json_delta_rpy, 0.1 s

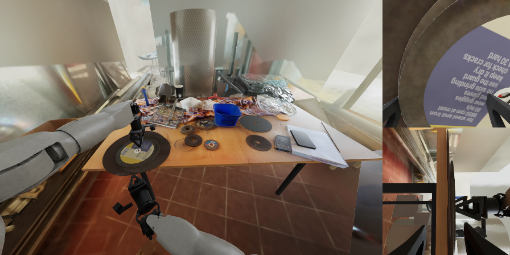R 481 329 -3, 80 60 -1, 1 1 100, 40. L 722 377 24, -13 -2 -99, -98 -17 13, 89. Base. Camera 154 58 532, 81 1 -58, 0 -100 -1

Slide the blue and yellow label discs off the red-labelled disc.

{"right": {"position": {"x": 1.3, "y": 0.4, "z": 2.7}, "rotation": {"roll": 0.0, "pitch": -0.3, "yaw": 0.0}}, "left": {"position": {"x": -8.6, "y": -1.3, "z": 0.0}}}
